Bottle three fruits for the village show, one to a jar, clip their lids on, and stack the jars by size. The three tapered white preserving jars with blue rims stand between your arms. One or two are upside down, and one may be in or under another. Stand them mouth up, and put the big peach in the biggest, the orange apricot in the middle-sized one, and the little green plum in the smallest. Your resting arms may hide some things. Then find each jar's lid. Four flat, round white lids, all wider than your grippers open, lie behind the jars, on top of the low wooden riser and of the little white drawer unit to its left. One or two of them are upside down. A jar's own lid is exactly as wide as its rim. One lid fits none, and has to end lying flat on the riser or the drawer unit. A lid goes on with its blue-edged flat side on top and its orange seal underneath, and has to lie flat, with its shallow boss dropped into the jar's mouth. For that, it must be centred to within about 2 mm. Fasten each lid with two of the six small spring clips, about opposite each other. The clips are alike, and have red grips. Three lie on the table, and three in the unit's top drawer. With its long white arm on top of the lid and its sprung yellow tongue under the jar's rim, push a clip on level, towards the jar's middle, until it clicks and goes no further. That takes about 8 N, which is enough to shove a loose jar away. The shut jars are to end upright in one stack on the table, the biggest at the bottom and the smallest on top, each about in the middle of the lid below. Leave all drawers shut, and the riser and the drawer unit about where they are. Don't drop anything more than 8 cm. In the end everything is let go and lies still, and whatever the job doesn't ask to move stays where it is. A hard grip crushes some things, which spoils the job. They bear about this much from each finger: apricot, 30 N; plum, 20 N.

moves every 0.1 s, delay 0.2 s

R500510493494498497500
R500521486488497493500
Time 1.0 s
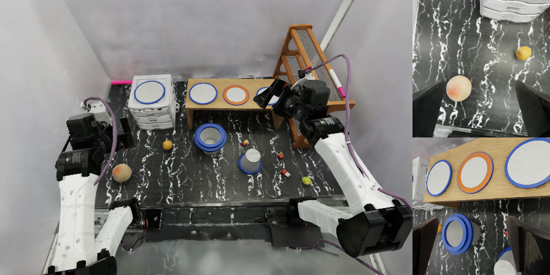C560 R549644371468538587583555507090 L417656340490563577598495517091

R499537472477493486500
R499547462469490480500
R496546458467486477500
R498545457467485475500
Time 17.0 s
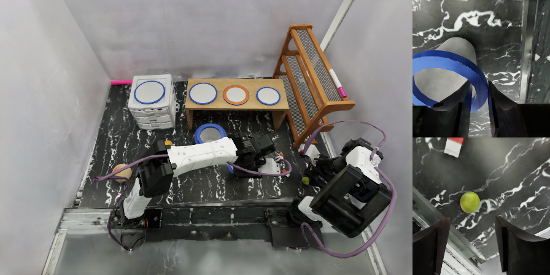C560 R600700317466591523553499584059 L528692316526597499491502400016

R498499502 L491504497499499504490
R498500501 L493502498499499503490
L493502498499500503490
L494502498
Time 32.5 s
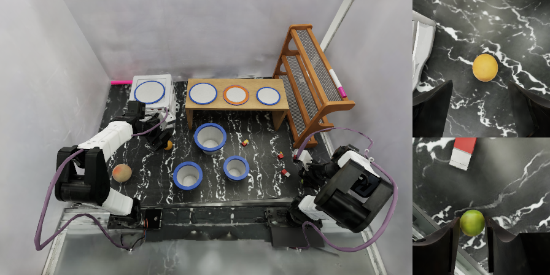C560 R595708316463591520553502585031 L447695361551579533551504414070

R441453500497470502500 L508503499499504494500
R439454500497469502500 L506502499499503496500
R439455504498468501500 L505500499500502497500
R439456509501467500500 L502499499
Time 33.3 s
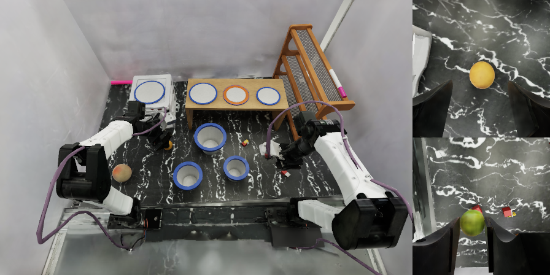C560 R564683323460592499489497599031 L450696361557576531547501412070

R430502510501460500500
R430502515503460502500
R443501516504468503500
R456499515504476503500
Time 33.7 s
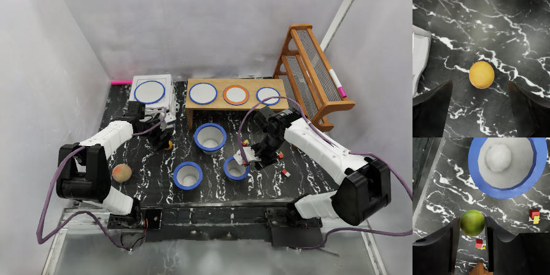C560 R540683323468591475444503583031 L450696361557576531547500412070

R476497511504486503500
R487495509504492502500
R494495507503495502500
R496495506503497501500
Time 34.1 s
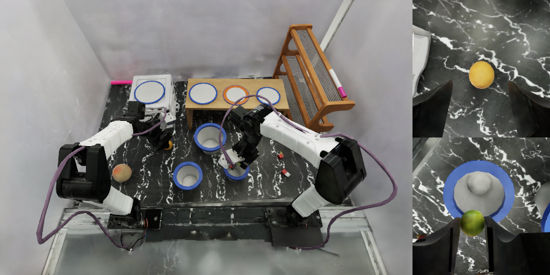C560 R527684325473591469427502569031 L450696361557576531547500412070

R497495506502497501500
R497496506502498501500
R498496505
R500498502
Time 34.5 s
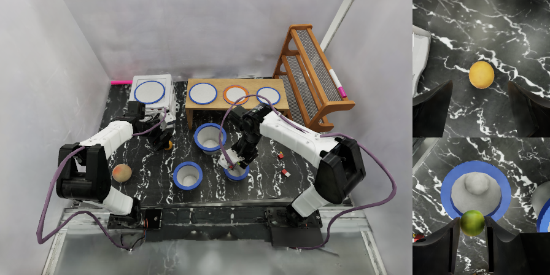C560 R526684326473591469426501567031 L450696361557576531547500412070

hold
hold
R502501499
hold
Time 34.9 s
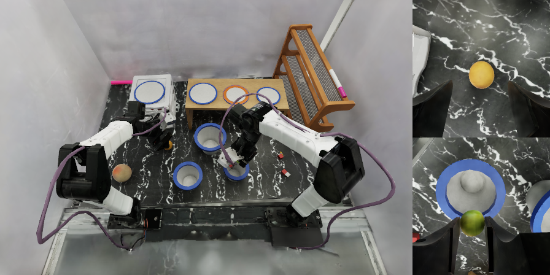C560 R525683327472591470425499566031 L450696361557576531547500412070

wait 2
R497501498 L500503501
R494502496501501500500 L501505502501500500500
R488506492501501501500 L502512505503500500500
R483510488502501502500 L503518508504500500500
R484518490502501503500 L504524508503500500500
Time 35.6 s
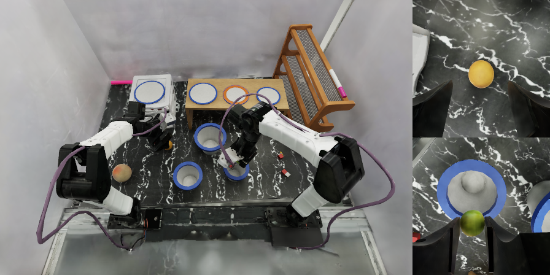C560 R525683327473591470424499565031 L450696361557576531547500412070

R487522493503501503500 L505527508
R491524499503502504500 L505526505500500499500
R492524502503502504500 L505523503500500499500
R495525501502502503500 L505514504
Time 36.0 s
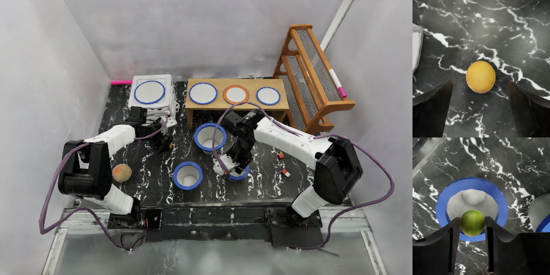C560 R522688323474592469423500564031 L449704360556577531547501412070

R497526499501502502500 L505508505
R498523498500502501500 L505504505
R499520497 L505503505
R498514499 L505504503500501500495
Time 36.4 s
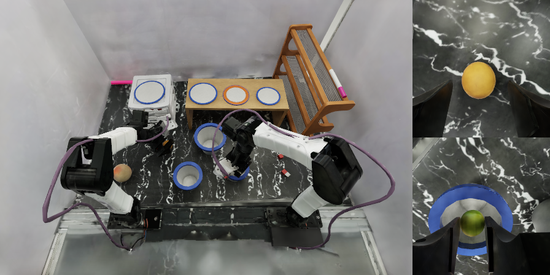C560 R522695323473592470423499564031 L449708360556577531548501412070

R498509499 L505504502499501500495
R497506499 L504503501499501500494
R498506498 L502500503500500500494
R498506498 L501498504501500500495
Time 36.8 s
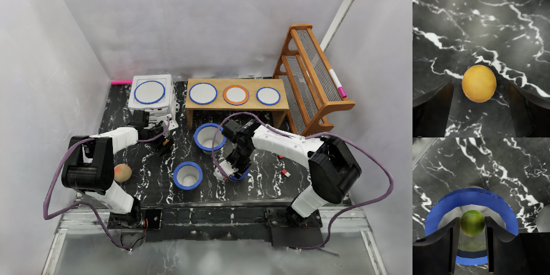C560 R522698323473592470424498564031 L450709361556577530547500412066

R499506497 L500497504501500500494
R499505497 L500497503501500500494
R499503498 L500497503501500500494
L500497503501500500494
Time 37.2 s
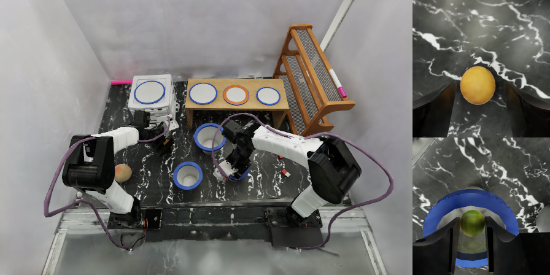C560 R522699322473592471424498565031 L450709361556577530547500412058

L500498503501500500494
L500498502501500500494
L500499501500500500494
L500500500500500500494
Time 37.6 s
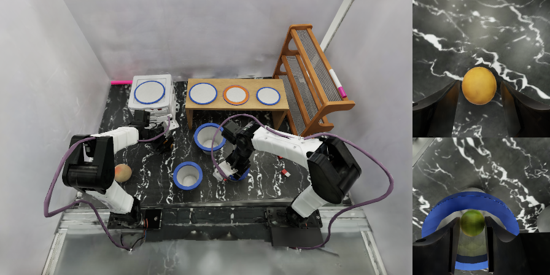C560 R522699322472592471424498565031 L451709361556577531547501412050

L500500500500500500494
L500500500500500500494
L500500499500500500494
L500500499500500500495
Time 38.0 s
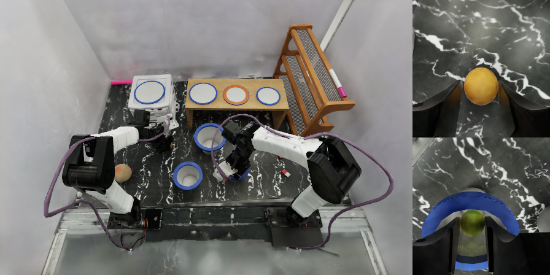C560 R522699322472592471424498565031 L451708361556577531547501412043

L500500499500500500495
R500499499499500499514 L500500499500500500507
R500499499499500499506
hold
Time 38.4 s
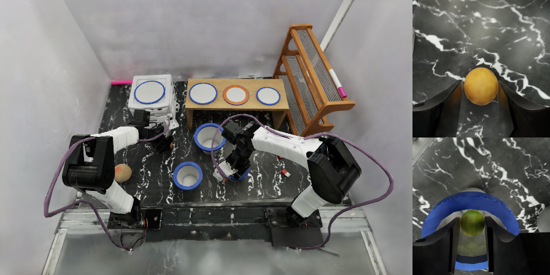C560 R522699322472592471424498565031 L451708361556577531547501412041

R500499499499500499495
hold
hold
R499498501
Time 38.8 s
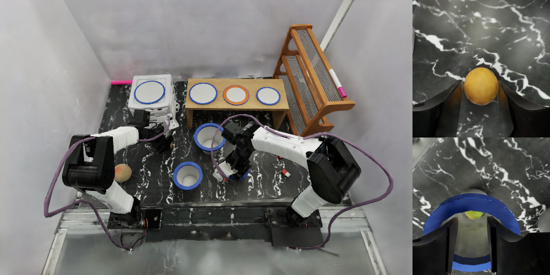C560 R522700322473592470424499565037 L451708361556577531547501412041

R499498502
R499498502
R498498502
R499499502
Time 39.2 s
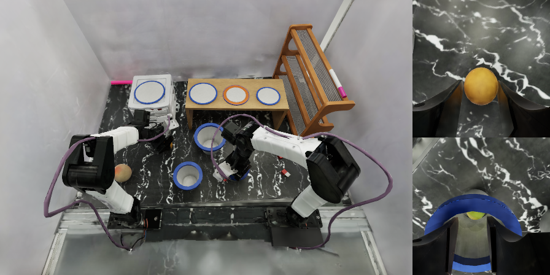C560 R522700322473592470424500565037 L451708361556577531547501412041

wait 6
L500494496498500500500
L500488492496500500500
L501473480492496502500
L503459472490492504500
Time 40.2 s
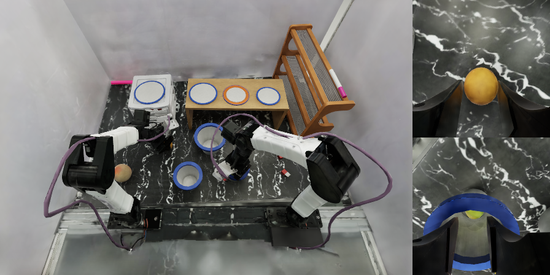C560 R522699322473592470424499565037 L450708361556577531547501412041

L509446462489485507500
L512441454489480509500
L516443449490477509500
L516446448491475509500
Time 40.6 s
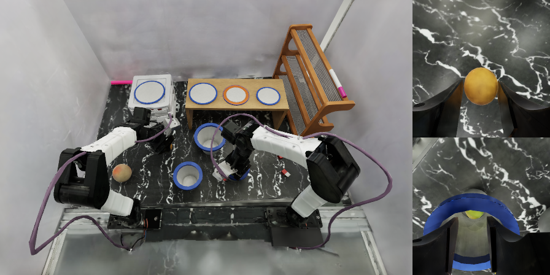C560 R522699322473592470424499565037 L453697353552580530552498415041

L518460448491472509500
L520472447491470509500
L524490440490474509500
L528501437490478509500
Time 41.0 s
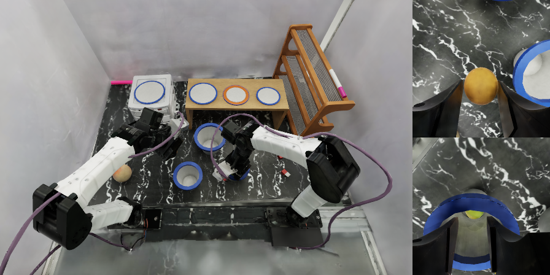C560 R522699322473592470424499565037 L463680338542584534565499424041

L523503450493484508500
L518502464496488507500
L507499486498489505500
L501497500500490504500
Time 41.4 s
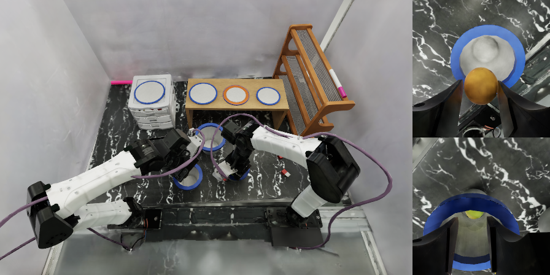C560 R522699322473592470424499565037 L474680316533590529571497429041

L498495506501493502500
L498494507502495502500
L499494507502497501500
L499495506502497502500
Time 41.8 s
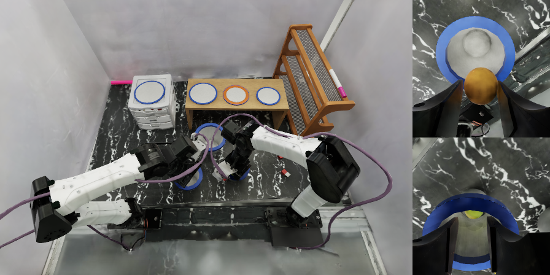C560 R521699322473592470424499565037 L475681313529591529575497434041

L500496506
L499498504
L498500502
hold
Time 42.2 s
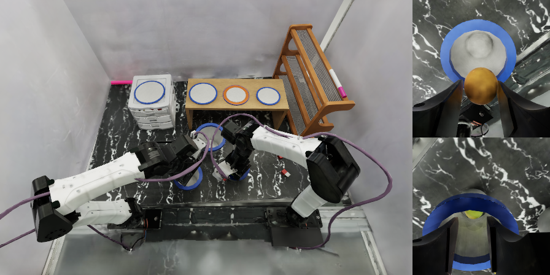C560 R521699322473592470424499565037 L475680314528591531577499436041

hold
hold
hold
hold
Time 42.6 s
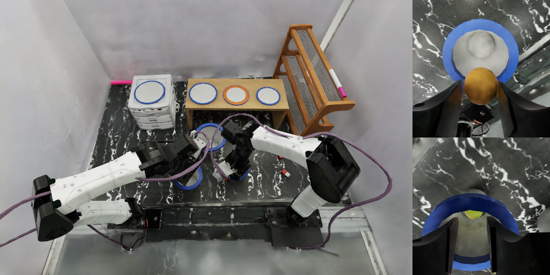C560 R521699322473592470424499565037 L475680314526591532577500436041

R502495498 L504501503500501499504
R504490496498500498500 L508502507
R507477493497500497500 L513506512501501498500
R509464491496500496500 L519510516502501497500
R506451493498500498500 L519516515503501495500
R504444494 L517520512503502495500
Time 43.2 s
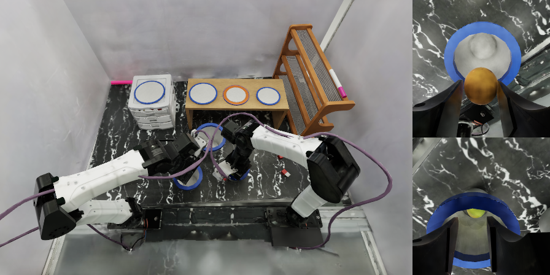C560 R522697322474591469424501565037 L475681316524592531578501438041

R503448496501500501500 L511526507502502496500
R502455498502500502500 L506531503501503498500
R504472495 L503534500500503500500
R505482494 L501533499
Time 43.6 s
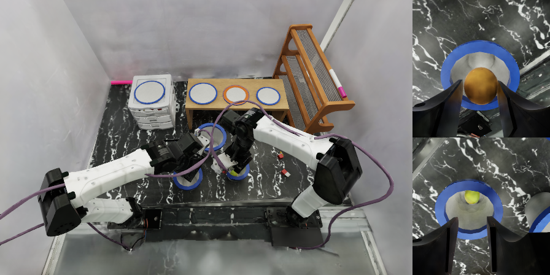C560 R520684323473592470424499565037 L479686319527590533579499438041

R505489494 L501528498499503500500
R504490495 L500522498
R503490497 L501515499
R502490497 L501511498
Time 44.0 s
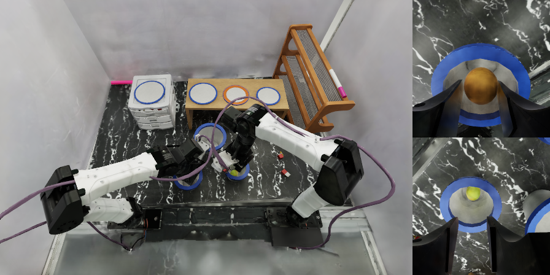C560 R521681323474592470424500565037 L478694319525591532579500438041

R502490498 L501509498500503500514
R501492498 L501508497500503500506
R501496499 L501508497499503500500
L500508497499503501500
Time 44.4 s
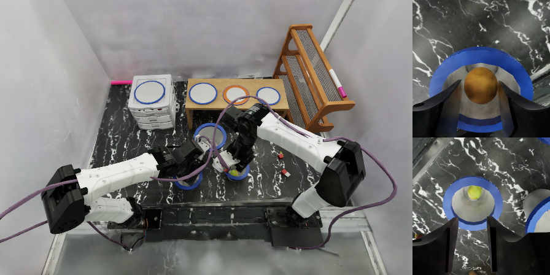C560 R521678322473592470424499565037 L478695319526591533579500439047

L500507496499503501500
R499502501 L499506497
R499502500 L500503497
R499502500 L501501498
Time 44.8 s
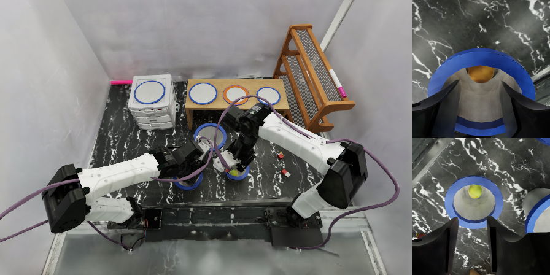C560 R522678322473592471424499565037 L478697319525591533578500438047

R499502500 L501499498
R499502501 L501499499
R499502501
R499502501
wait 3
